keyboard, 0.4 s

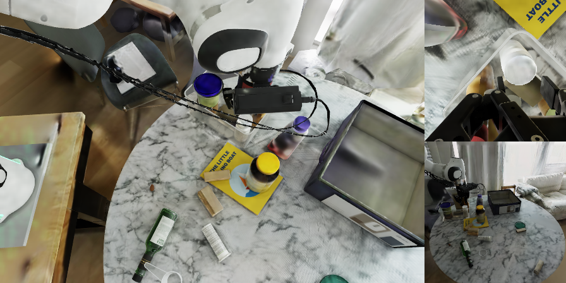R 97 529 363, 0 100 2, -100 0 -7, 47. Camera 661, 0 89 45, 100 0 0

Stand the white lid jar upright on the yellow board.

-
